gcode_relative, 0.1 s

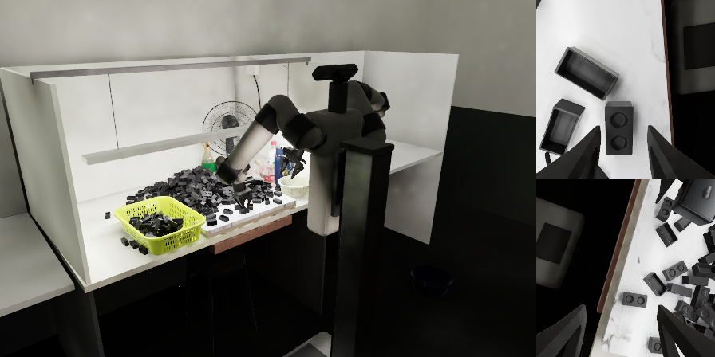R 402 -171 152, 0 57 -82, 94 28 19, 56. L 456 31 29, -5 -21 -98, -99 13 2, 36. Camera -848 990 753, 72 -60 -34, -64 -77 0

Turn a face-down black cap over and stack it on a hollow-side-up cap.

T1 G91 G1 X0.0 Y0.0 Z0.0 A0.0 B0.0 C0.0 S57.9
T2 G91 G1 X-0.2 Y0.2 Z-2.0 A0.0 B0.0 C0.0 S38.0
